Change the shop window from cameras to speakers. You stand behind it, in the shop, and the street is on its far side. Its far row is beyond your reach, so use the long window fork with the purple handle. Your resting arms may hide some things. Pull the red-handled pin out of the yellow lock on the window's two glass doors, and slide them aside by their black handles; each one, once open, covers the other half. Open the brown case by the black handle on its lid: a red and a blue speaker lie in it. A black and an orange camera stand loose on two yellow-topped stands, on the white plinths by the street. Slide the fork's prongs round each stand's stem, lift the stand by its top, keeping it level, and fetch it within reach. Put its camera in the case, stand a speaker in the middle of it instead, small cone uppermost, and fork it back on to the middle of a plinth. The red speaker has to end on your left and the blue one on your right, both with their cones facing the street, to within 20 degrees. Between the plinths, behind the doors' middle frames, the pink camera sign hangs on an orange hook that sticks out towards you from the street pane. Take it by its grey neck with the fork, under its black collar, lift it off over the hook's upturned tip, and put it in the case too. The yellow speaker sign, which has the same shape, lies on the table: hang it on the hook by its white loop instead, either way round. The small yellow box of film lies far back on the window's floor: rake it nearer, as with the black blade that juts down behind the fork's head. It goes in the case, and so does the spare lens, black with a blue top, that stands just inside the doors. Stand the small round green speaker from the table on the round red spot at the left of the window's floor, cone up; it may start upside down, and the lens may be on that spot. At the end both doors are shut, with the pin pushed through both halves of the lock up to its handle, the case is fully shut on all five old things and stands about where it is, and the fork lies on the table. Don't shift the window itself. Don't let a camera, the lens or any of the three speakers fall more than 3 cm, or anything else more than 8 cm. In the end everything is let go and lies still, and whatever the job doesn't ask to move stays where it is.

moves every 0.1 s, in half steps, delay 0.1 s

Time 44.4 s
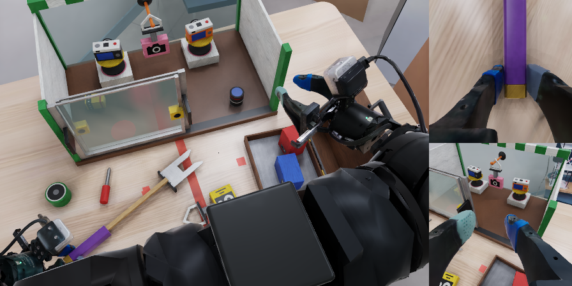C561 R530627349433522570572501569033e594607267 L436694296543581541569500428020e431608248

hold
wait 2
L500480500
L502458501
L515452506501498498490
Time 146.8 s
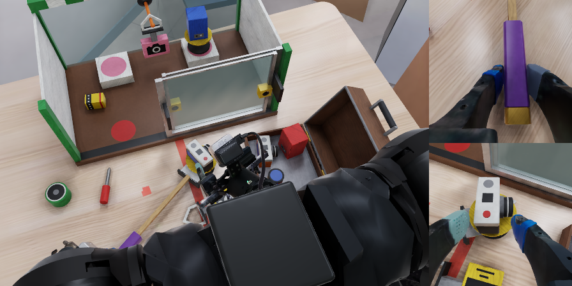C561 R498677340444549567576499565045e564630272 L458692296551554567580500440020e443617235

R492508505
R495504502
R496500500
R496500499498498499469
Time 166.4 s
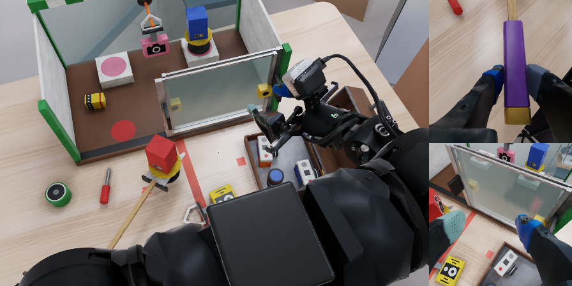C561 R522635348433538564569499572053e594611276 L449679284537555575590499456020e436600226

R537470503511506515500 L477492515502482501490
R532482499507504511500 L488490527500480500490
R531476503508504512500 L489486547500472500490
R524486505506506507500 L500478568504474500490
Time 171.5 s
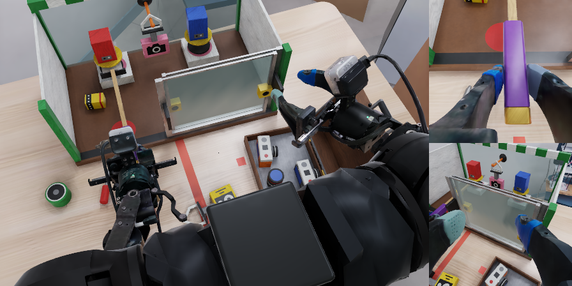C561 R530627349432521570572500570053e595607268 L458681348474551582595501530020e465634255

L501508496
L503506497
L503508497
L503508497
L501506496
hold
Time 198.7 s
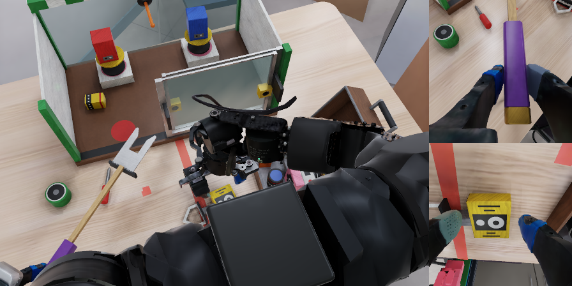C561 R506689328503600492590501544060e553622315 L437665284538553576589501455020e433589225

R499514497
R499514497501500503500e498512482
R499516497e497514480
R499518491
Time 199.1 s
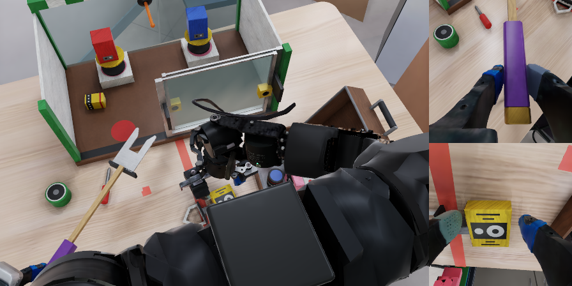C561 R505692328503600493590501544060e552624313 L437665284538553576589501455020e433589225

R501514492
R499506497
hold
R497500501500500500475
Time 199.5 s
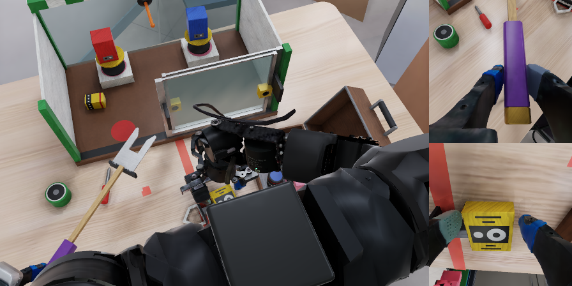C561 R506694327503600492590501544060e552625312 L437665284538553576589501455020e433589225

R499500502500500500475
R499500502500500500486
R499500502499500502489
R499500502500500500489
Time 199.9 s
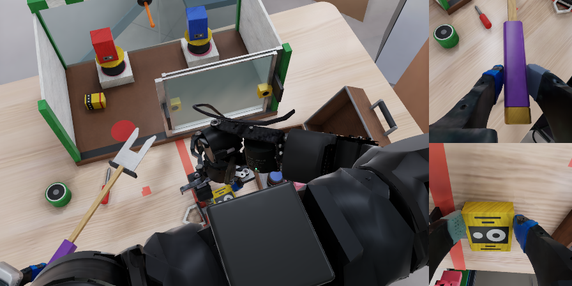C561 R506694327503600492590501544047e551625312 L437665284538553576589501455020e433589225

R499500502502500501489
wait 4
R499480502
R499458502
R504458506507500503490
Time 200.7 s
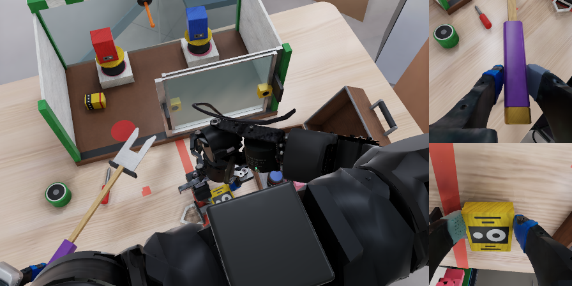C561 R504692326501600491590503544047e552625312 L437665284538553576589501455020e433589225

R506466517516500508490
R510476519522500510490
R512482519527502512490e537518458
R512486513529504515490
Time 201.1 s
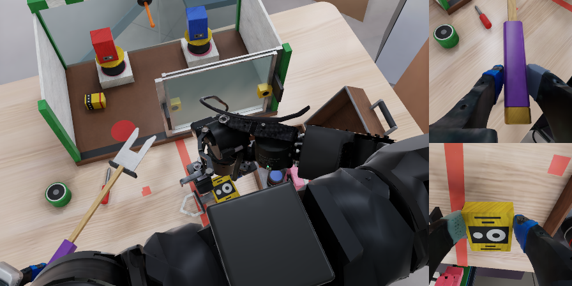C561 R505685331495600506589502545047e558624311 L437665284538553576589501455020e433589225

R513490505528504517490
R514492507529504515490
R514492509529506513490
R514492509529506513490e522514436
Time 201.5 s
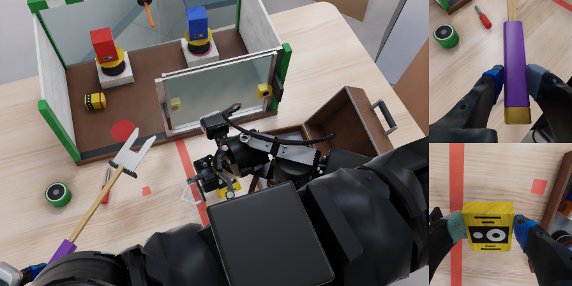C561 R505682335483594530590503544047e565628301 L437665284538553576589501455020e433589225

R512494507529504515490
R509498504527504514490
R509496505527504512490
R508494512529504513490e501506430
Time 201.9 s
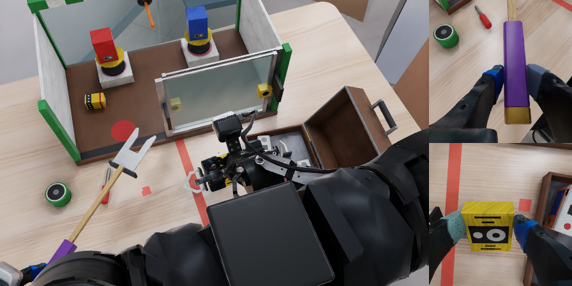C561 R507679340475581553591502540047e569629291 L437665284538553576589501455020e433589225

R508494512531502514490e494506425
R509502504526506516490
R509504504525506514490
R508498512527506512490
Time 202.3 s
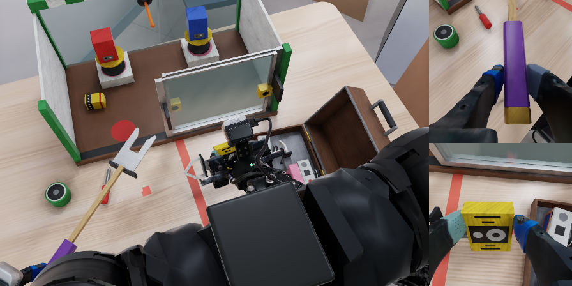C561 R508676345468561572592502539047e568630280 L437665284538553576589501455020e433589225

R506496513529506513490e476504457
R505496508530506511490e469504458
R506502502526510512490
R503504499521508508490
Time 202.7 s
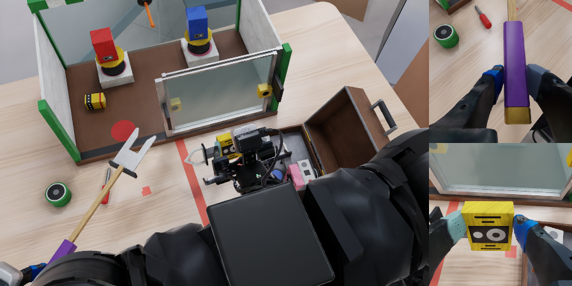C561 R509673348466538586593501536047e565630274 L437665284538553576589501455020e433589225

R501504498515506506490
R501506492517508506490
R503506486523510507490
R501516479518510504490
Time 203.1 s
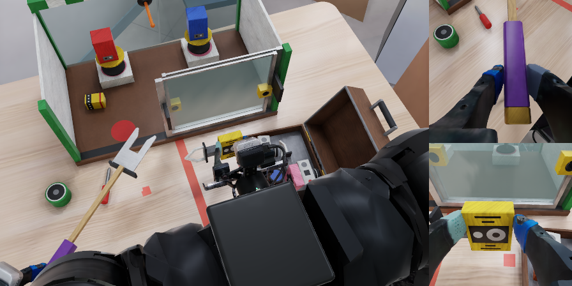C561 R510673347469522593595500532047e560631271 L437665284538553576589501455020e433589225

R500520477511508504490
R500516483509508505490
R498512493
R497510497
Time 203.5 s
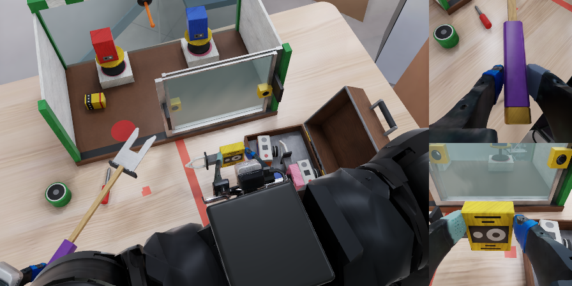C561 R510675343473512596596499527047e555632270 L437665284538553576589501455020e433589225

R500508496502502501490e498502512
R503512493504502501490e497504514
R496512492
R500514494503502499490
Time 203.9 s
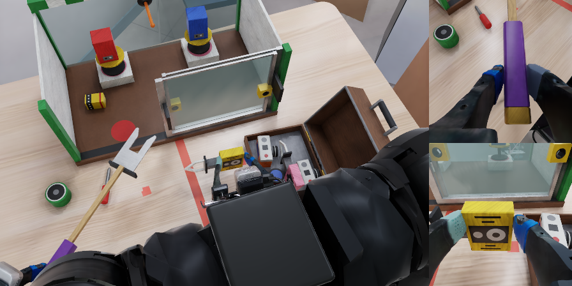C561 R510677341475510596597500525047e553632271 L437665284538553576589501455020e433589225

R499508497
R496504500
R499500504
hold
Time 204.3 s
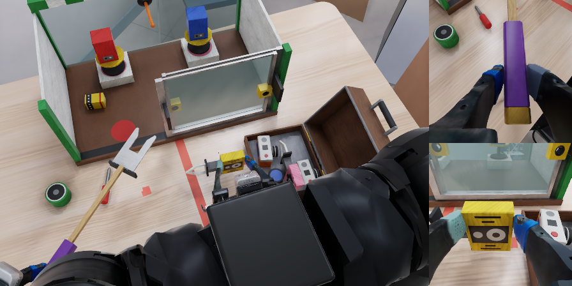C561 R511678341475508597597499525047e552632272 L437665284538553576589501455020e433589225

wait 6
R499510502497500501490
R501518503496500500490
R501518503
R501512503498500499490
R499512502
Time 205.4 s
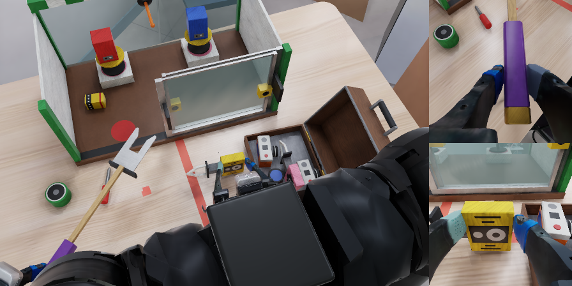C561 R511682341475511596597500525047e550633273 L437665284538553576589501455020e433589225

R499512502
R499514502
R497510501
R497504501e501502515
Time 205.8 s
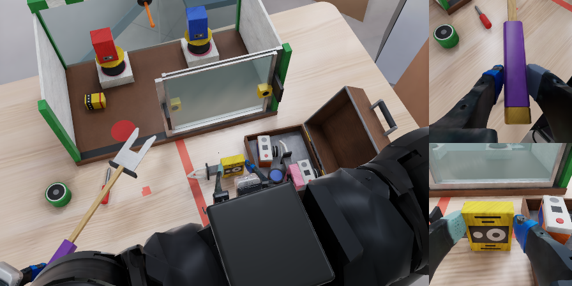C561 R511684341475510596597500525047e549633275 L437665284538553576589501455020e433589225

R500506500e507502511
R494506498
R501504498
R501506496
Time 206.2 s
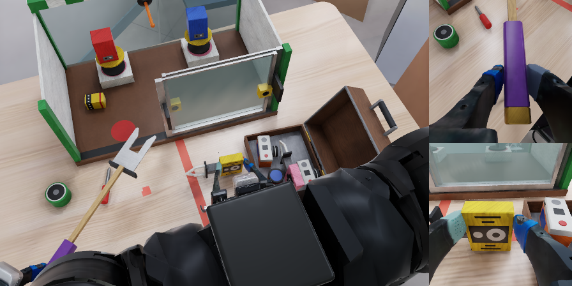C561 R510683342476510597597500524047e548633277 L437665284538553576589501455020e433589225

R501506498
hold
R503504499
R503504499
R503504499
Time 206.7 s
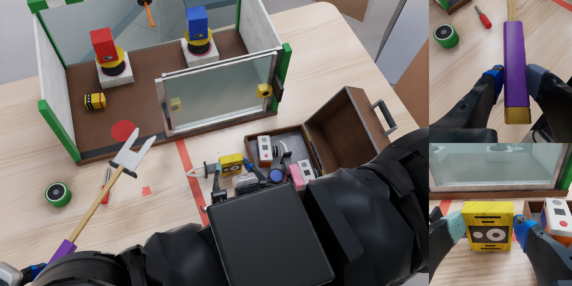C561 R510683342476510596597500525047e548633277 L437665284538553576589501455020e433589225

hold
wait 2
R502504501498502499514
R502504501498502499513
R503504499498502499509
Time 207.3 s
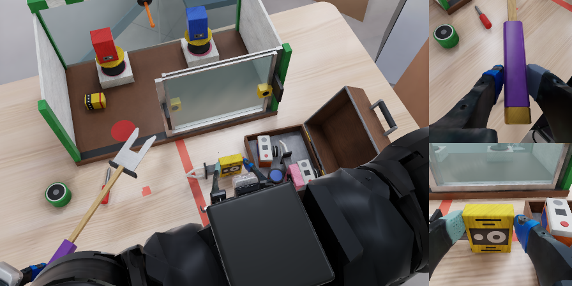C561 R510683342475510596597500525054e548633277 L437665284538553576589501455020e433589225

R503502497
R503502499
R503502499
R507488481
R511472466
R509460469501496498500
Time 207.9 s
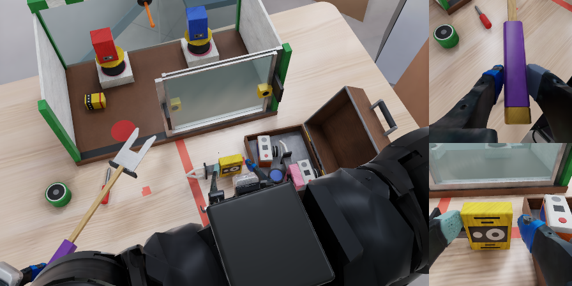C561 R511683340477513596597501523058e550633275 L437665284538553576589501455020e433589225

R504458482503492497500
R503454499502488494500
R502454507499486491500
R502450518499480487500
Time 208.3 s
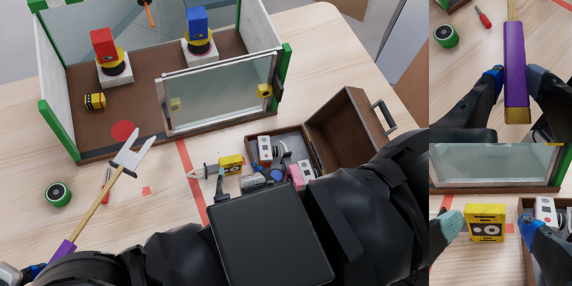C561 R513678337474519595596499527058e560631270 L437665284538553576589501455020e433589225

R500454522496476483500
R499460521495474479500
R496466518496472477500e544482514
R493472512496474477500e531486507
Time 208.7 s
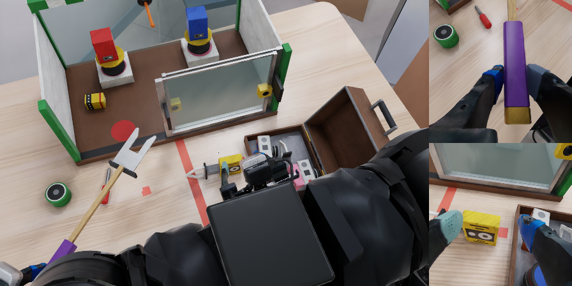C561 R514674339464533587590489542058e572628274 L437665284538553576589501455020e433589225

R498478510495480479500
R493480506496480483500
R490478509499480487500
R486478508498478482500e512494513
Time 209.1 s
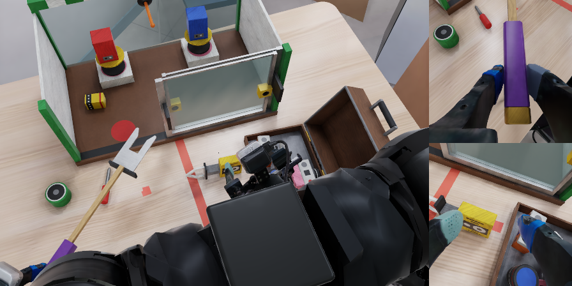C561 R515674340459548578582481554058e578625276 L437665284538553576589501455020e433589225

R488480508497476480500e513494518
R489478511495478479500
R489480513494474476500
R484476513495472479500
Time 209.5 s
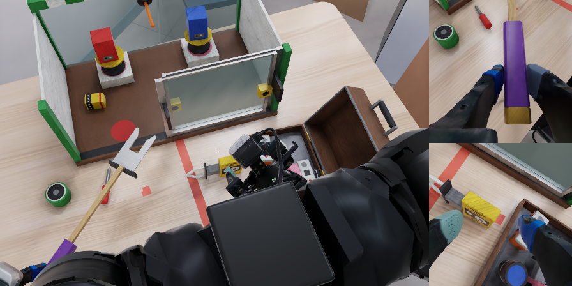C561 R514675338457563565568475569058e581624281 L437665284538553576589501455020e433589225

R488478515495474479500
R486478514495474479500
R484478515495474479500
R483478517495474479500
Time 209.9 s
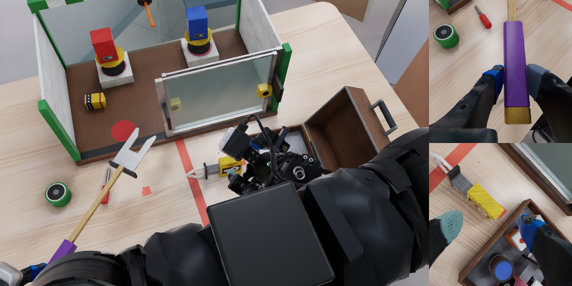C561 R514675338460577550550472582058e582623289 L437665284538553576589501455020e433589225

R483478517494474481500
R483478517494476481479
R485480518495476479479
R482482519492474480489
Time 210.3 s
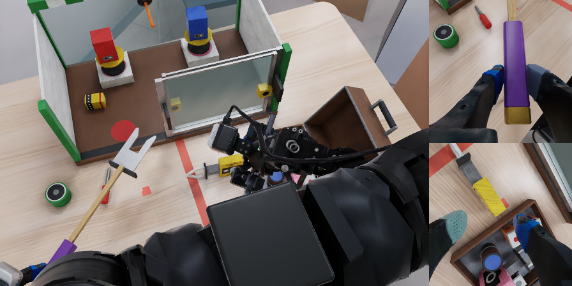C561 R514674338469588535530474592045e579623297 L437665284538553576589501455020e433589225

R480484518492474480500
R480484518492476480500
R477484515492476480500
R477484517492476482500
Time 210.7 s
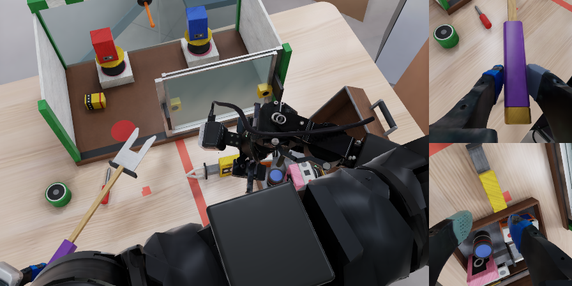C561 R514674338482596520509481598039e573623305 L437665284538553576589501455020e433589225

R477486517492478482500
R481488516495482485500
R478488513495482490500e474478548
R481494510492480486500e470472551
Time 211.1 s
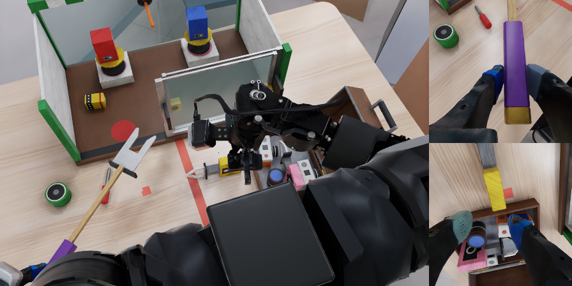C561 R513674339494600508493491599039e565622311 L437665284538553576589501455020e433589225

R488494521495478479500
R486498520499484487500
R479502511500488496500
R486506508499492497500e485478529
